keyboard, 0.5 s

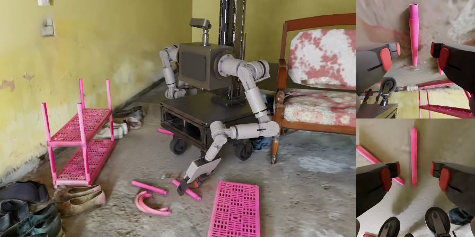R 71 946 2527, 2 100 0, 97 -2 24, 106. L 64 1004 1568, -32 86 40, -81 -3 -59, 106. Camera 1042, 0 34 94, 100 0 0

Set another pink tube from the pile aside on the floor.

L> a1 f4
